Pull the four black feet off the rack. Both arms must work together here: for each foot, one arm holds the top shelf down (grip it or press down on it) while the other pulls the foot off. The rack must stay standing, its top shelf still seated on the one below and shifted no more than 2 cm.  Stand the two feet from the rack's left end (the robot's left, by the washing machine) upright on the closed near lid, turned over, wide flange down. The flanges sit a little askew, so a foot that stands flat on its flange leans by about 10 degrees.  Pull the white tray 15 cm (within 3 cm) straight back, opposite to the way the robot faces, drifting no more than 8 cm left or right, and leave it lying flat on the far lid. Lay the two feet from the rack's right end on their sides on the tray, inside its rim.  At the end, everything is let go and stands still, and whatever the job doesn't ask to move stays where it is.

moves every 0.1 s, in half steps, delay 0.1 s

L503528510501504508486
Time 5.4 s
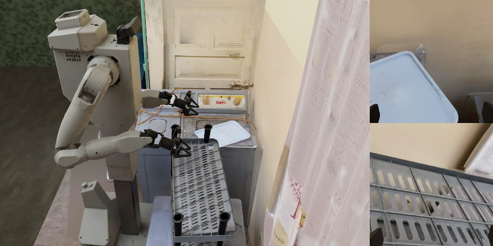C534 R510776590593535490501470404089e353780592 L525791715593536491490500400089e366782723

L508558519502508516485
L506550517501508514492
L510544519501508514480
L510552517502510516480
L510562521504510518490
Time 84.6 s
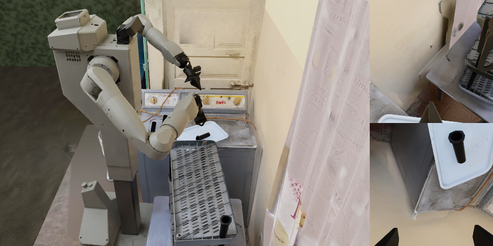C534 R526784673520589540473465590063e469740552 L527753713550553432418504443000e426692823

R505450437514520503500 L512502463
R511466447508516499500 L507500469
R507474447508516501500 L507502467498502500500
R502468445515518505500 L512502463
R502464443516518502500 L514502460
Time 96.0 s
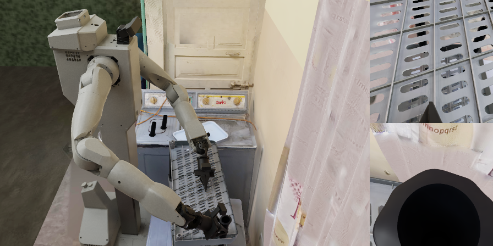C534 R544785477576561522527501404032e409715508 L527794539506556417400499492000e487751686

R502494498498500500469 L499524512506498503500
R504490500498500500469 L501524514506500503500
R506484501500500498469 L499524514506500503500
R510482503 L499524512506500501500
R512480503 L499524514506498501500
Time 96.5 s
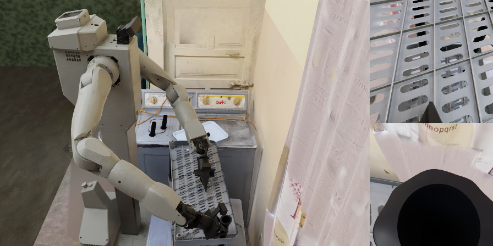C534 R544785477576562522526501404032e409715508 L527794539506556417400499492000e488751686

R515476505 L499524512506498503500
R517470504 L499524512506500503500e507496505
R519466504 L499524512506500503500e507494505
R519464506 L499524512
R519460506499500494490 L499524512
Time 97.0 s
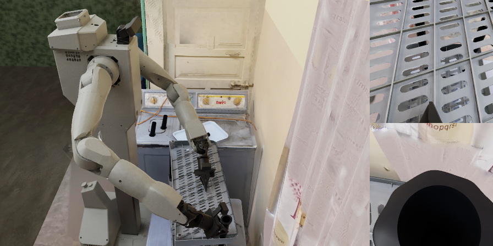C534 R544785477574564521526502403032e410714508 L528794539506556417400499492000e488750686

R519454506501498492490 L497524512
R519450506501498492490 L497524510
R519438506501498490490 L497524510
R519430506501498490490 L497524510
R519428506503496488490 L497526510
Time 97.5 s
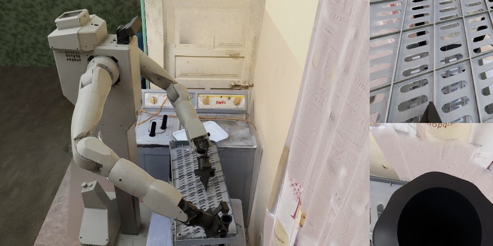C534 R544784477573566519525501403032e409714508 L527793539505556417400499493000e489750686

R521426504505496487490 L499528510
R523424506505496487490 L499528510506498499500
R523418506505496485490 L501528510506498499500
R525414505505494485490 L501528510506498499500
R521422504503496488490 L499524508
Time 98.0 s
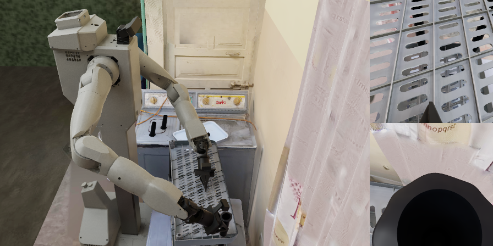C534 R546777478575563521526502403032e409712507 L527794539505556417400499493000e489750686

R501474492 L499524508
R492508497 L499524508
R494506499 L499524510506498501500
R498502498 L499524508e502498502
R498502496 L499524508e504496502
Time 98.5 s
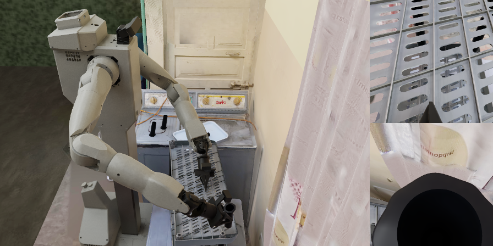C534 R548769478577560522527501404032e408709507 L527794539505556417400498493000e489750686

R498504496 L499524510
R498502496 L499524510
R498502496 L499524508
L499524508
L499524510
L499524508
L499524508
L499524508
L499524508
L500524516
L500526520
L500526520
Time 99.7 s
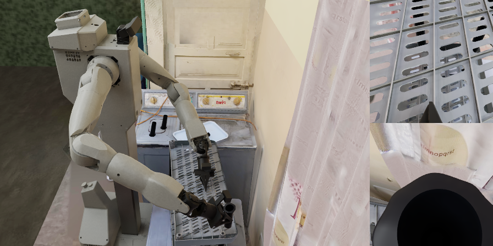C534 R547769478577560522527501404032e408709507 L527794539505556417400499493000e490749687

L502526524
L503528528506498501500
L505528526506498501500
L505528528506498501500
L507530529506498501500
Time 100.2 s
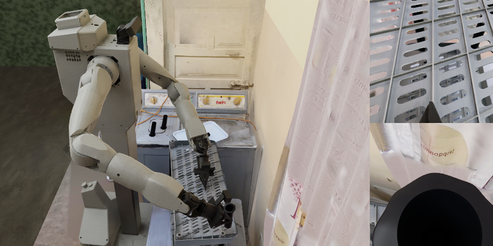C534 R547769478577560522527501404032e408709507 L527794541505555417400499493000e490750689

L507530527506498501500
L508530523508498501500
L508530519508496501500
L508530519508496501500
L508530519508498501500
L506530519508498503500
L508530519508498503500
L508530519508498501500
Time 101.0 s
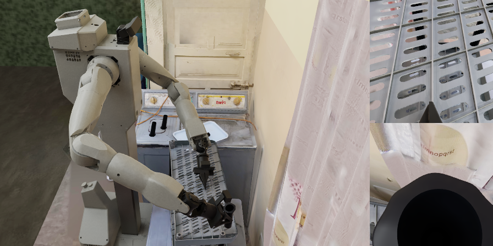C534 R547769478577560522527501404032e408709507 L527794542505554416400499493000e490750690

L508530519508498501500
L508530519508496501500
L508528519508496501500
L508530519508498501500
L508530519508498501500
L508530519508498501500
L503508514508498501500
L501484506508498501500
L500460520508498501500
L501434530
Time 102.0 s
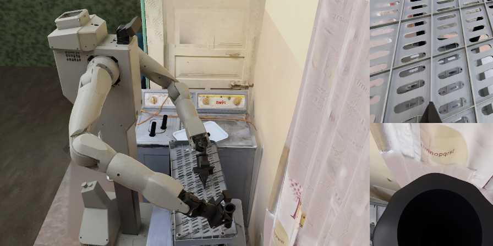C534 R547769478577560522527501404032e408709507 L526794544505559419400499493000e491750692

L503426546498498500500
L501428552498496498500
L497436553500498496500
L494450557502496498500
L492456561504496500500
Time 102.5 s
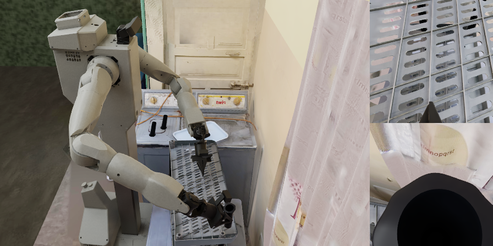C534 R547769478577560522527501404032e408709507 L524786559507564424401499490000e494750706

L493458563502494500500
L496466537
L492472537500496500500
L489472547504494502500e513482545
L482464556504494502500e514476557
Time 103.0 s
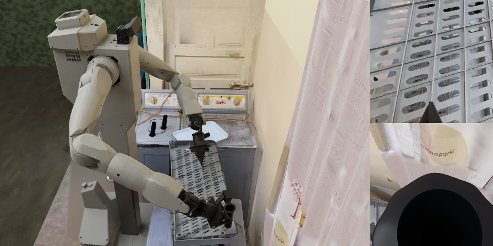C534 R547769478577560522527501404032e408709507 L522784574510569429401499485000e494750719

L498468538
L508464539502492498500
L497470551504490502500e509480543
L482470556504490504500e510476553
L492480539502494500500
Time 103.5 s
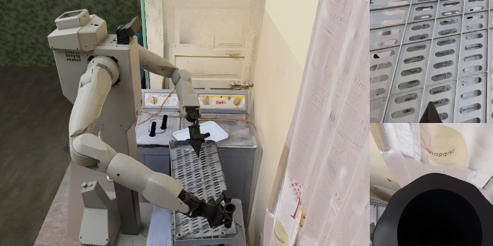C534 R547769478577560522527501404032e408709507 L518783589513576436402498478000e495748730

L506472538502490498500
L499476548506486501500e502484538
L482478556507486507500e505478546
L486486536502494504500
L504476536502490500500
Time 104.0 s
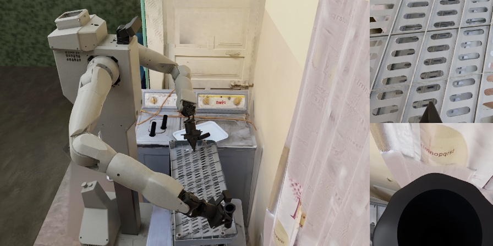C534 R547769478577560522527501404032e408709507 L515785603515582445405497469000e495745741

L501482548506484501500e506474536
L486486556507482507500e506472540
L492490555509482505500
L501486552506480503500
L497502532502488502500e507474525
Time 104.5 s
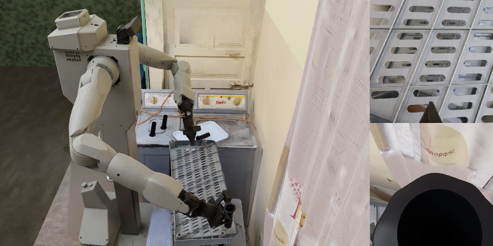C534 R547769478577560522527501404032e408709507 L514786619520588457411498455000e494742750

L492522517498494502500e514466521
L503520508
L520500502494496497500
L514494497494498497500e523460504
L506492503e525450509
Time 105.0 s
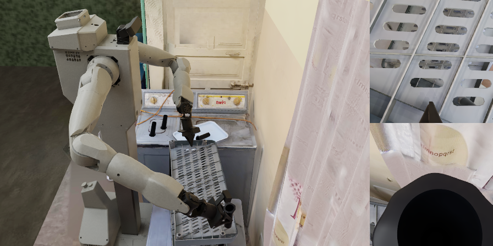C534 R547769478577560522527501404032e408709507 L512794625519589459412497452000e494739755

L508490515
L509488513
L509492513
L510494515e507476511
L510494517e507472513
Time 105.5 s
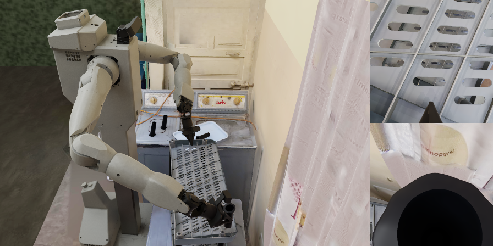C534 R547769478577560522527501404032e408709507 L512793627520588457412496452000e496733758

L510496521
L512494515
L511494513
L512494515
L511494513
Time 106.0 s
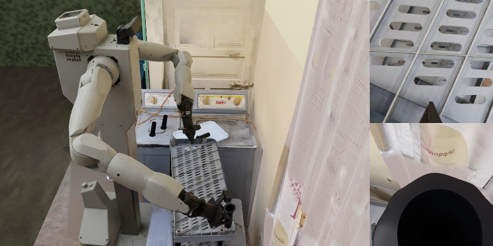C534 R547769478577560522527501404032e408709507 L513793630519588457412496452000e497730761

L511496509
L508496503
L508494501
L508494501
L508494501
L508494501
L506496501
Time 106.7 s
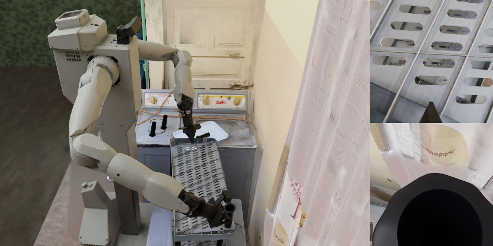C534 R547769478577560522527501404032e408709507 L513793631520588457412496452000e496730762

L504496500
L504496500
hold
R499498530494492499490 L502484498
R496496561490484497490 L502470498
R495494571492480497490 L502464496
R495496569490482499490 L503456494
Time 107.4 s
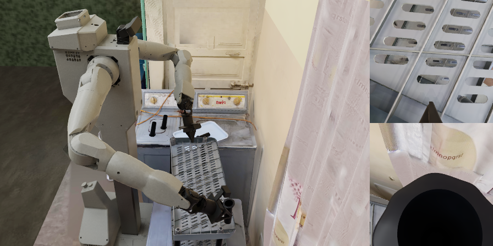C534 R547769486576560525533497406032e406707506 L514792633520589460413498451000e497728762

R495496567488482499490 L495452488
R494492575488478497490 L487452489494504503500e514468501
R495494553494486497490 L491464489e514468499
R493496551494486499490 L496460500494502499500
R492500559490484499490 L493456511492502499500
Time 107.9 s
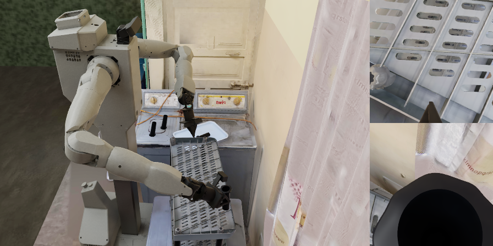C534 R546768501573561531546489412032e404705505 L516784635521589460413499451000e498723764

R494494575488480497490 L490458521492502501500
R498494557492484497490 L493468511494500501500
R495496553492484497490 L497470514492500499500
R494498557490484497490 L495472525490502497500
R494494577488480497490 L492472535488504497500
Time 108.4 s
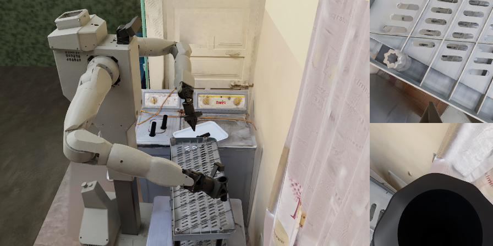C534 R545767515570563535558480421032e403703505 L515779642523588458413499451000e495719772

R498494557494484499490 L499478526492500497500
R497496553494486499490 L498476522492500497500
R498494559490484497490 L494474521490502497500
R496492581488478497490 L491472529490504497500
R498494561492484499490 L499478524492500499500
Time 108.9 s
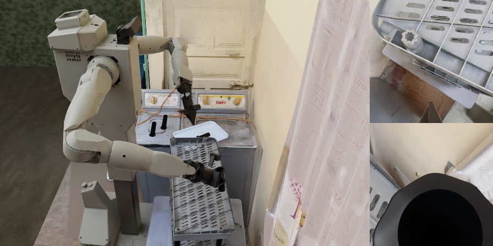C534 R544767530565565539568472432032e403703505 L515775651525585454413500451000e488716783

R500496558494484499490 L498478520492500499500
R497496567490482497490 L494476521490504497500
R494496581488478497490 L495472529490504497500
R497496563494484499490 L501480524492500499500
R498496559494486499490 L498480520492500497500e469502529
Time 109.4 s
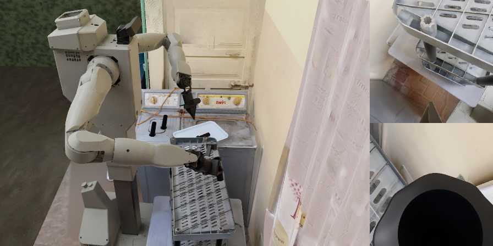C534 R542766546560568542577465446032e405705506 L517772661528583451413500450000e480712793

R497498563490482497490 L494478519492504497500e463502532
R494494581488478497490e515532508 L489480525490504499500
R497496567494484499490e513530507 L490490521494502501500
R493506565494484501490 L496484521494502499500
R484518574490480503490 L494480519492502497500
